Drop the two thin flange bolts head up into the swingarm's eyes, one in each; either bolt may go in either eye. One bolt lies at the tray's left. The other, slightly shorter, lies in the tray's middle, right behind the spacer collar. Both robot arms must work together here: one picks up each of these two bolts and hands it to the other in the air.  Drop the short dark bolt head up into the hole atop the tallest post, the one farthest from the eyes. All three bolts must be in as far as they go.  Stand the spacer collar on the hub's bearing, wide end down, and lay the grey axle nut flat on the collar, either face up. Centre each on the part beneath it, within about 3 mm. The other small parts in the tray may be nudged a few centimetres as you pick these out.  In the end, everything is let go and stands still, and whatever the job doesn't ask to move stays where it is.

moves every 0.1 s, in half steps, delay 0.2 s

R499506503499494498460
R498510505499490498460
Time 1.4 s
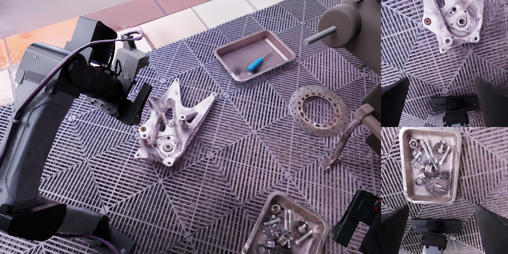C560 R583630261519590539587503451087 L461631334526588539584499446087

R499522510497480495471
R498526517500472491492
R491536521499462489500
R486536519499454487500
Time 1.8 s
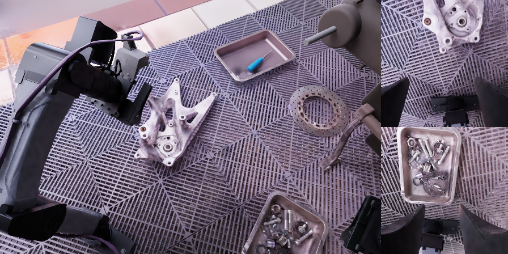C560 R584633261518591538589501455043 L461631334526588539584499446087

R481536520499450487500
R479536521501448486500
R479540521501448486500
R478542519499446487500
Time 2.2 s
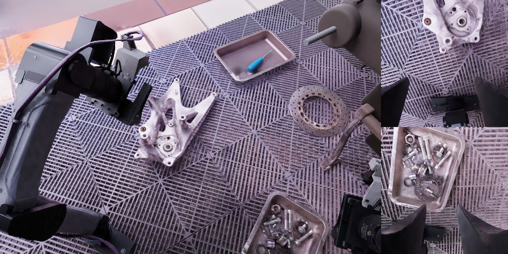C560 R583642265515591539597495474041 L461631334526588539584499446087

R477544517499446487500
R476546518501446486500
R473548517502446487500
R472548516502446487500
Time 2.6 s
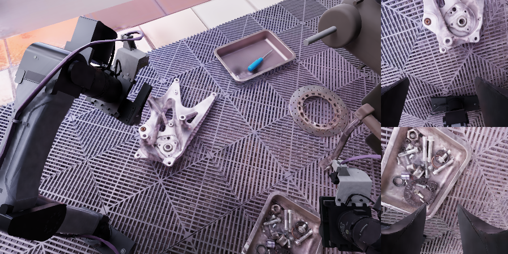C560 R581652267510592539599489500041 L461631334526588539584499446087

R471550514502446487500
R468552513500446488500
R467554511501446490500
R467556511501446490500
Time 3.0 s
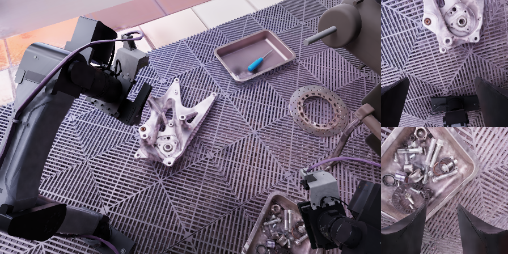C560 R578663269505592539595484526041 L461631334526588539584499446087

R465562508501446493500
R464562506499448494500
R472540504500462496500
R476536502499468498500
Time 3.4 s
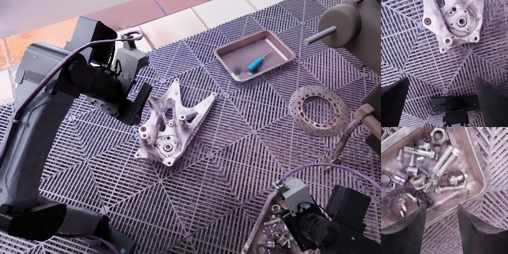C560 R574675270499593537585482550041 L461631334526588539584499446087

R479538503498472501500
R478542501495474503500
R481534504497480504500
R483528503496486505500
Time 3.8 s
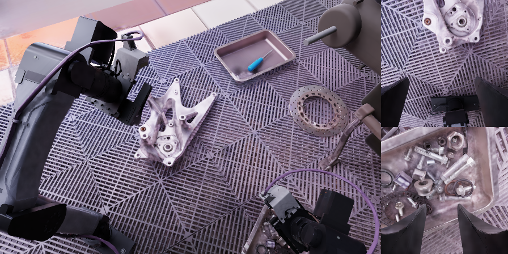C560 R571682269495594533576482562041 L461631334526588539584499446087

R485526502494492506500
R487526501492494507500
R487524501495496507500
R489516501498496505500
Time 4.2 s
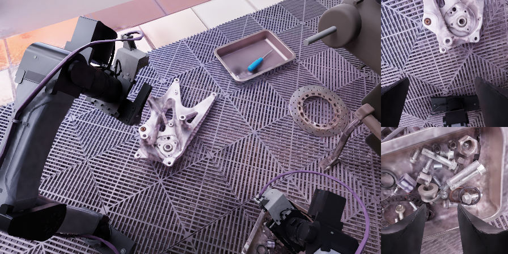C560 R570686268492595529573486567041 L461631334526588539584499446087

R489516501498496505500
R489518501497496506500
R489518501495496507500
R489516501497498506500
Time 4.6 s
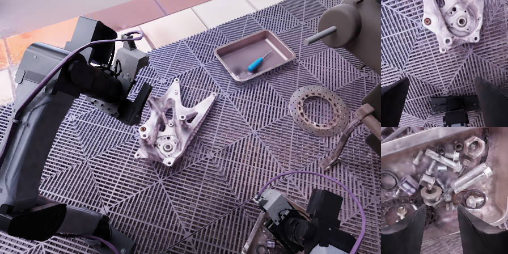C560 R570689268490596526572489568041 L461631334526588539584499446087

R490510503
R490506503
R490506503
R490506503
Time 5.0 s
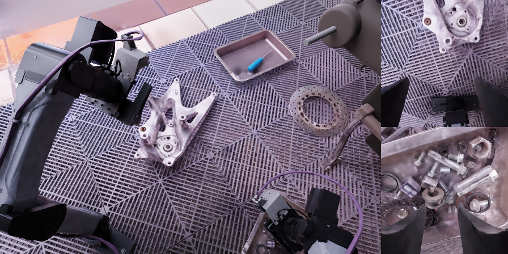C560 R569691267489597524572491568041 L461631334526588539584499446087

R491504505
R491504505
R492504502
R493504504
R493504504
R493502504
R493502504
R492502502
R492502502
R493502504
R493502504
R493502504
R492510502497498504500
R492516498495500507500
R490518499493500508500
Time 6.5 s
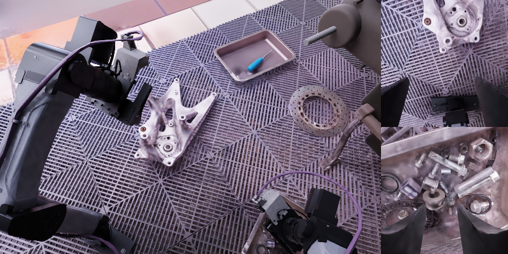C560 R569691267488596524572492569041 L461631334526588539584499446087

R490516499495500507500
R492516498495502507500
R492516498495502507500
R494514497496502505500
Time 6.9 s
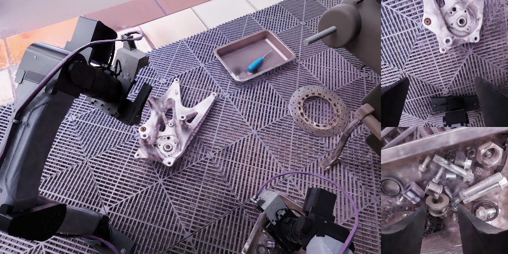C560 R568694267485597520572497569041 L461631334526588539584499446087

R496512497496502505500
R496512497
R496510497
R496504497
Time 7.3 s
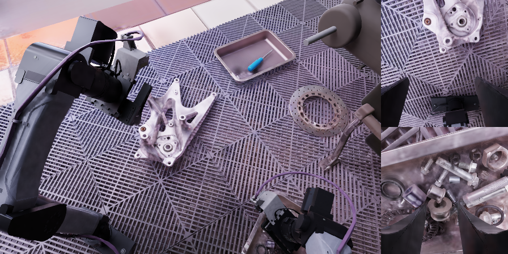C560 R567696266483597518572500569041 L460631334526588539584499446087

R497502499
R497502499
R497502499
R497502499
R497502499
R497502499
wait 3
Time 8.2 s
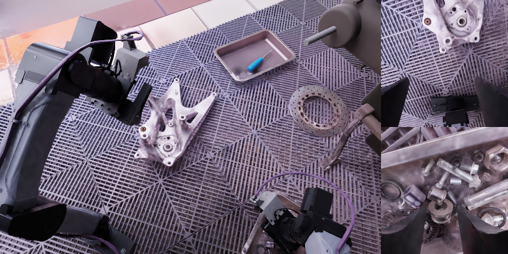C560 R567697266483597517572501569041 L460631334526588539584499446087

R499502498498500501460
R499502498498500501460
R498502497498500501470
R498502497498500501470
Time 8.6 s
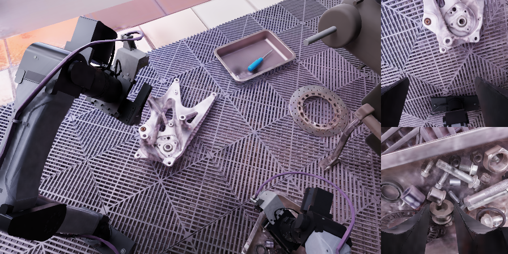C560 R567697266483597518573501569031 L460631334526588539584499446087

R498502497498500501470
R500490500502500499490 L504502495500498500461
R502478503507500496490 L508504493500494500461
R506452510518500492490 L515510485499488498478
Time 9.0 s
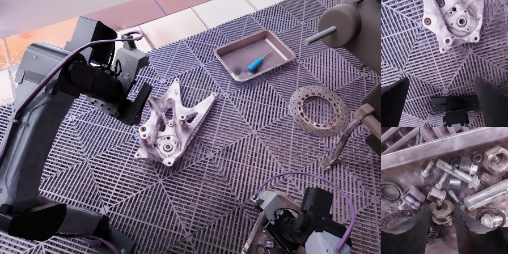C560 R567697266483597518573501569031 L460631334526588539584499446079

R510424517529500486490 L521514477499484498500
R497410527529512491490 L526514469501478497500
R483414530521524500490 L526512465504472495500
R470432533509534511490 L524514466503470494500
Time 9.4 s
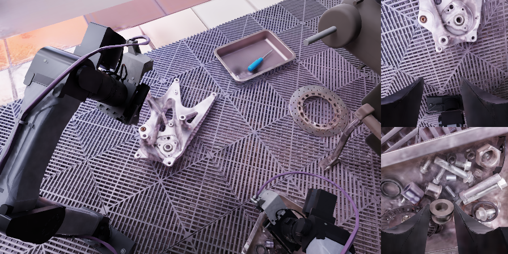C560 R567692268485596525573494568031 L463633331524589538586499449049

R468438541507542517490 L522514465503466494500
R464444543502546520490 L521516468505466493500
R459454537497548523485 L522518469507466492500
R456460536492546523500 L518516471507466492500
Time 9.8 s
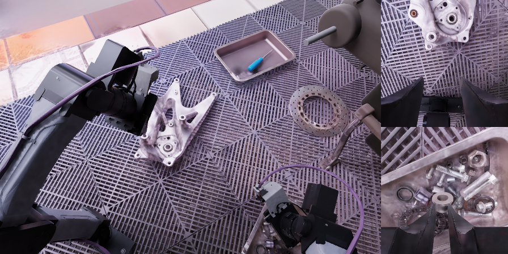C560 R562684271484594529583497555008 L468637326521589541591498458049

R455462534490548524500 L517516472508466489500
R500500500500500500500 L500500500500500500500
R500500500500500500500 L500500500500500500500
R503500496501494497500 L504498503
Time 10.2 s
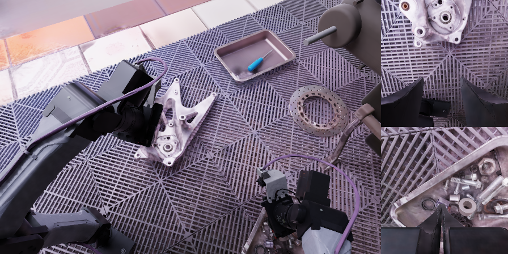C560 R556681274479594527592511537000 L472640321519587545595496468049

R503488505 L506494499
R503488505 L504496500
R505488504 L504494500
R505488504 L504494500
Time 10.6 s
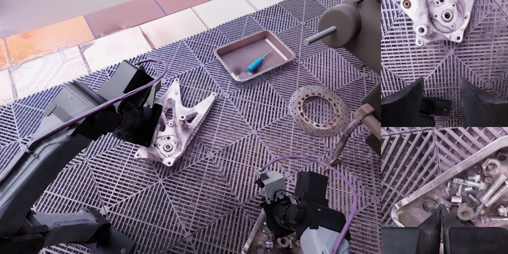C560 R555683274478594526592511538000 L471641321517588544595497468049

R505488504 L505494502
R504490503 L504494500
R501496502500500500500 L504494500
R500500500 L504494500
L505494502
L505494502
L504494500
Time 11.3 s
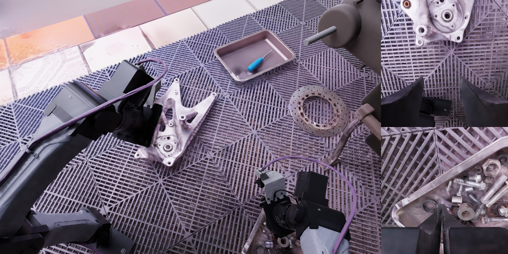C560 R555683274477594526592512538000 L471641321517588544595497468049

L504496500
L504496500
L504496500
L504496500
L504496500
L503496498
L503496496
L503496496
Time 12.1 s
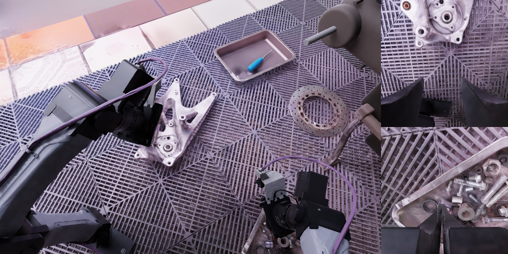C560 R555683274477594526592512538000 L472640322518588544595497468049

L503496496
L503496496
L503496496
L501498497
L500500500
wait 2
L497504499
L497504499
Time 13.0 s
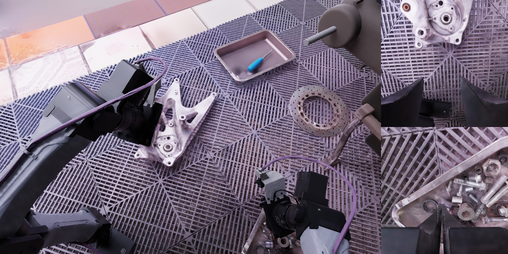C560 R555683274477594526592512538000 L472640322519587545595497468049

L497504499
L497504499
hold
hold
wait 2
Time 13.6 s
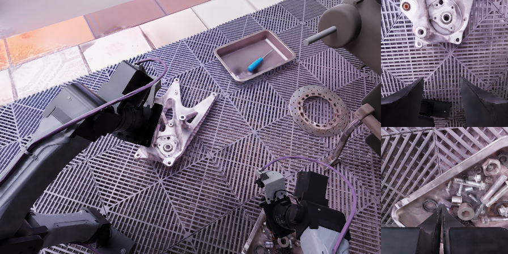C560 R555683274478594526592512538000 L472640322518587545595497468049

R504498500503496498540 L487494505501496502500
R510496497506492494540 L473490508503492501500
R519490496510482490527 L448478513505482497500
R528484496516476484500 L427470513509478495500
R525484500516480487500 L445474508507484496500
R527486499515478485500 L445474501508486498500
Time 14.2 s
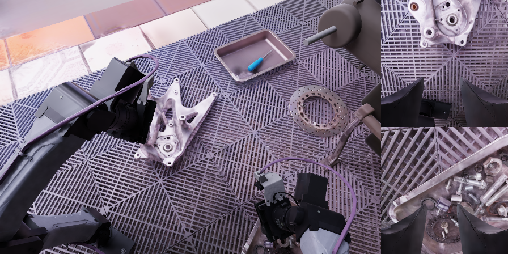C560 R556683272478594526590509542040 L467639324516586548597496475049

R531488499516474484500 L438474500508482498500
R533488498515472482500 L431472499510480497500
R535488497516470480500 L427468492512478498500
R535488497515466478500 L424470487511478499500
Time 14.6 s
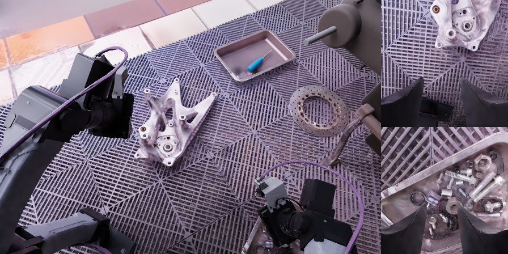C560 R559682271481594529585501552040 L456635325512583554599495487049

R532490496514470481500 L435474486509482500500
R534494495513466479500 L435474481510480501500
R536498494511464478500 L435472477512478500500
R529498495509468479500 L444474478510482501500
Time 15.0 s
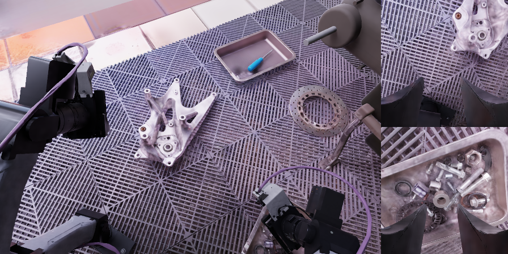C560 R564681269485593533577490564040 L443630323504579562600494501049

R528510496505470484500 L452476476510484501500
R522518495500472488500 L460480477508486502500
R521524493495476491500 L462480477508486502500
R513530495494482497500 L470482480506490503500
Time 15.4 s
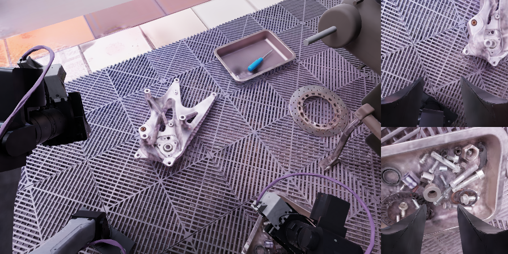C560 R568682267487594533565483574040 L433627319495574567599494514049

R510532497491488500500 L477486483504492503500
R505532497490494503500 L483488486504494503500
R503526498490496503500 L485488490
R504518500494498501500 L492492493
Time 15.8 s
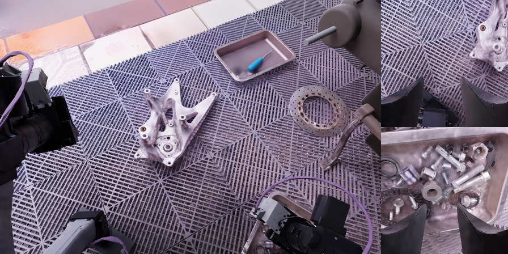C560 R569686266486595528558485580040 L428624316489571570597494522049

R504516500495500503500 L492492493501498502500
R503518498495500503500 L492490490501496502500
R502518499493500504500 L490490490
R502518499495500503500 L489490492503496501500
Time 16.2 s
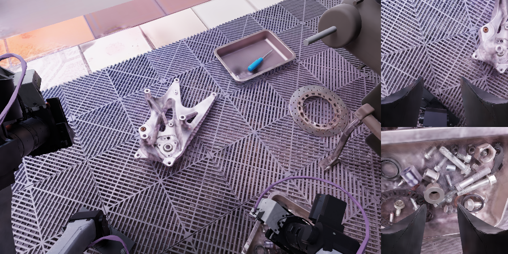C560 R569689266484596525557488581040 L427624314487570570597494523049

R502516499 L490488494
R503510501 L495490496
R503508501 L500492500
R503508501 L503492501
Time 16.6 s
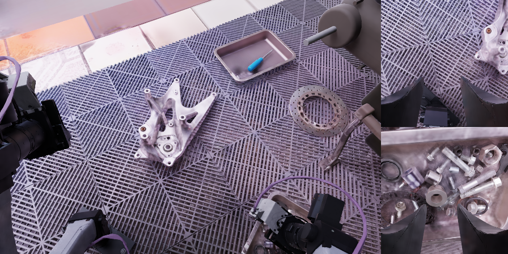C560 R569690265483596523557491581040 L425623313485569570596494526049

R503508501 L500492500
R504508503 L500492500
R504506503 L500492500
R504506503 L500492500
R504506503 L500492500
R504506503 L500492500
R504506503 L500492500
R504504503 L500492500
R504502503 L500492500
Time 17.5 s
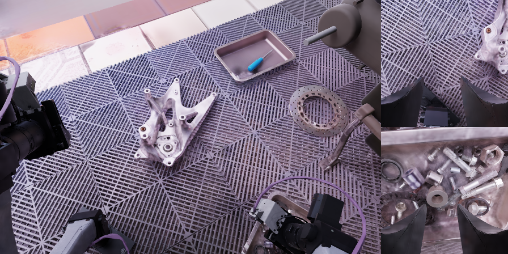C560 R569691265483596522557491581040 L425623313485569571596494526049

L500492500
L500492500
L500494500
L499496503
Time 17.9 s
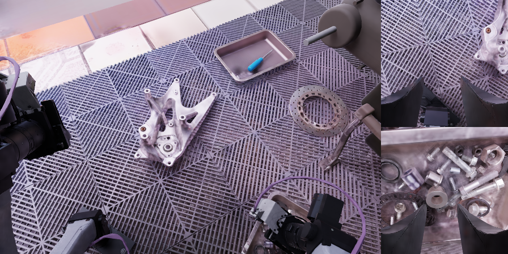C560 R569692265483596522558492581040 L425623313485569571597494526049

hold
hold
hold
hold
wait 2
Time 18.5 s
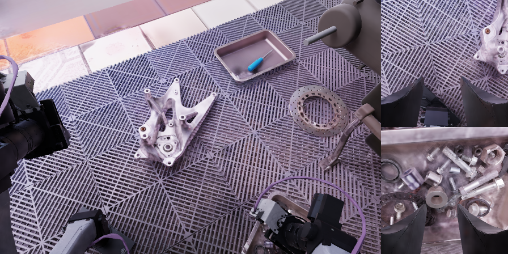C560 R569692265483596522558492581040 L425622313485569571597494525049

hold
hold
R502506499497500502500
R501514497494500501500
R501516497494500501500
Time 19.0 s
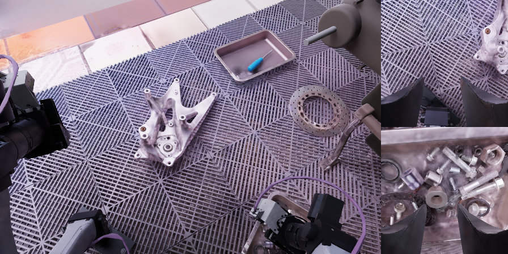C560 R569692265483596522558492581040 L425622313485569571597494525049

R501512497496500500500
R500514496494500501500
R499516494492500502500
R499514494494500501500
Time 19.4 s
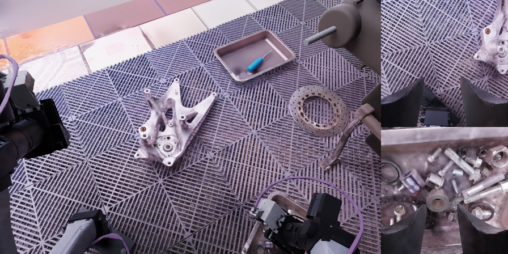C560 R569694265481596519558495581040 L425622313485569571597494525049

R500510496494500501500
R500510496
R500508496
R501504497
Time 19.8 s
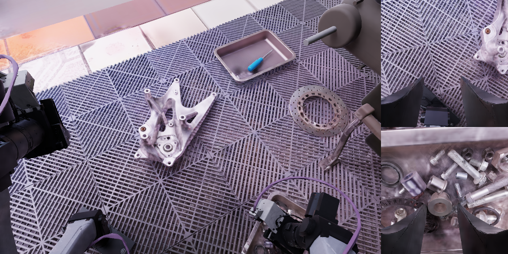C560 R569697264480597516558499581040 L425622313485569571597494525049

R501502497
R501504497
R501504497
R500504496
R500502496
R500504496
R500504496
R500502496
R500504496
R500504496
R500504496
R500504496497500499460
R500504496497500499460
R500504496497500499470
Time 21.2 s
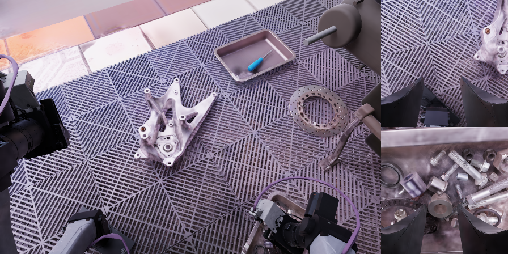C560 R569697264480597515558499581036 L425622313485569571597494525049

R500504496497500499469
R500504496497498499469
R500504496
R500504496
R500504496
R500504496
R500504496
R500504496
R500502496
R500502496
R498502497
R498502497
R498502497
R498502497
R498502497
R500490500503500498490 L507502505502498495500
R503478505509500495490 L515504510502498492500
R506452510517500490490 L530510520505498481500
R508426518529500486490 L543516531508498473500
R501412534542508488490 L559526536505498460500
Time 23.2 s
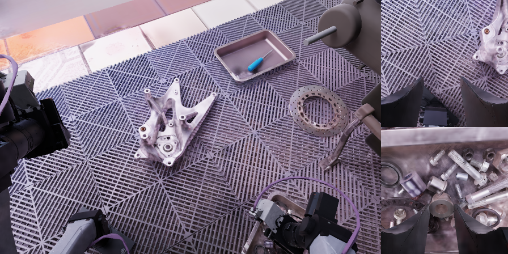C560 R569697264481597516558498582032 L426622314486568572596493526049

R491414546544516494490 L571532534503498452500
R479432557544526505490 L579530531501498449500
R465444561542532518490 L584530527500498447500
R452450561541532528490 L585530521497498445500
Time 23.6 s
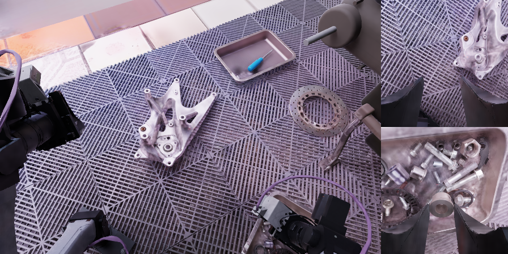C560 R572686269491594533559478578032 L433624320497566575594476524049

R446450560540532535490 L585530517492498445500
R439446559538530540490 L587528513490500446500
R436444558538528543490 L588526510490500446500
R430440555538524548490 L586528503486500446500
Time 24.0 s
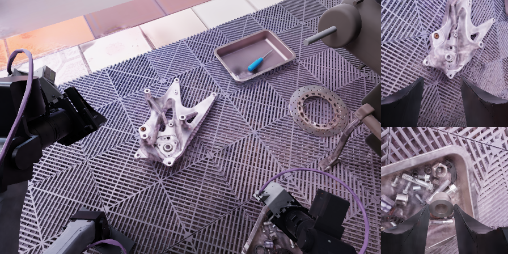C560 R569681280491584553571468563032 L445627325514564576585453523049

R426438552535522551490 L585526496483500445500
R422434548533518555490 L585524492480502447500
R418430546531516556490 L585524489478504448500
R414428539529512557490 L584524486476504449500
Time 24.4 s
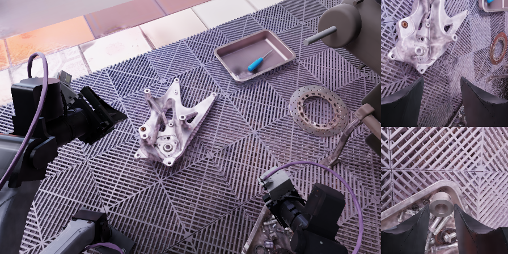C560 R562675290486571569584472547032 L458629328530560574572435524049

R412424535529508560490 L582524479473504451500
R410422527525504562490 L578524472471506452500
R409420521522500564490 L578522471469506453500
R405418514519496563490 L575522465468506454500
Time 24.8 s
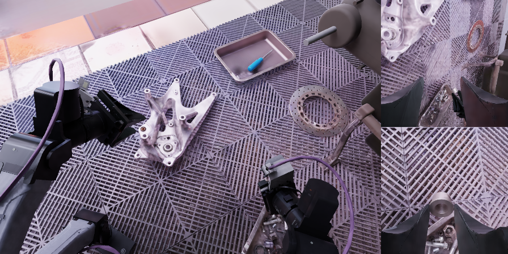C560 R553667299477555580592485537032 L470631327546557568555422528049

R403414511519492563490 L574522461464508456500
R402412502514488563490 L570522457463508459500
R401412495513484564490 L566522454462510460500
R401412486510480563490 L562522452458512462500
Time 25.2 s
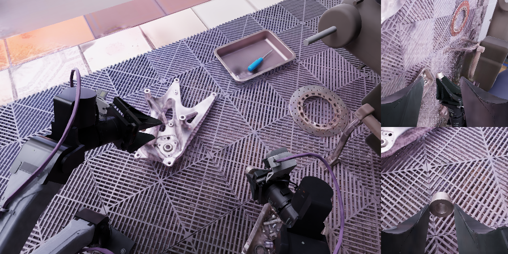C560 R542658304465538585593505536032 L481633324561553559539415536049

R401412477507478562490 L560522448457512464500
R426432475503482546490 L543518458468510475500
R427432467502478545490 L539520455466510476500
R427428467503476542490 L538518454466512476500
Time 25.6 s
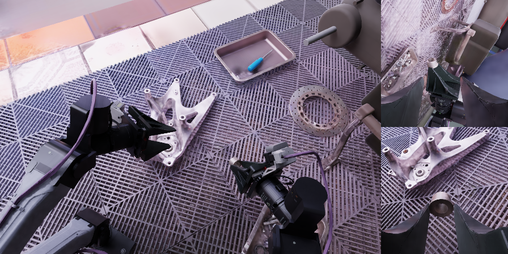C560 R530649306452521585587527542032 L490635318573549547526416547049

R433434466502478536490 L533518456469510481500
R438438463501476534490 L530518458471510484500
R444440465503478530490 L528514459473510485500
R445442462502478529490 L526516460474512487500
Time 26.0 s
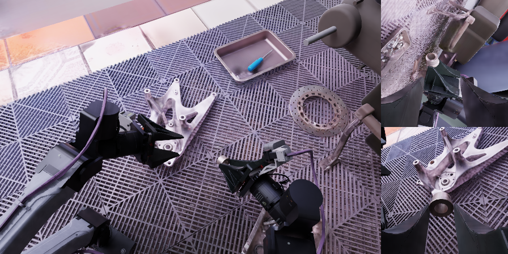C560 R523643305443512581577541548032 L495636314580546538520420557049

R457456464500482521490 L517516468479508491500
R463458466501484518490 L514516472482508492500
R466456468503484514490 L514516472484508493500
R465456467503484514490 L513516470484510493500
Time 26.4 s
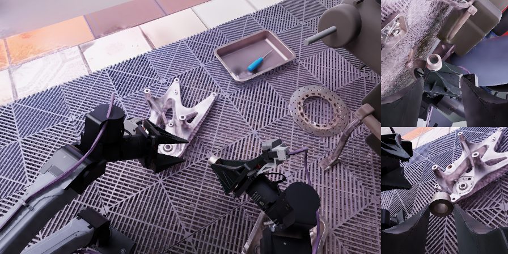C560 R518639303437506577569549553032 L498636310584545531517424562049

R468458467505484513490 L511514471485508494500
R469456469507484512490 L512514473485508494500
R468460467504484511490 L512512473488510495500
R472464470503486510490 L509514475489508497500
